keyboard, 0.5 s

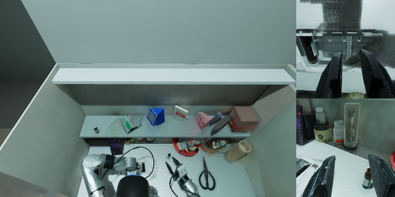R 131 861 277, -54 9 84, 84 0 54, 39. L -82 944 252, -1 100 10, -99 0 -13, 19. Camera 990, 1 76 65, 100 -1 0

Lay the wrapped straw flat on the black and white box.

L> d1 f13 x3
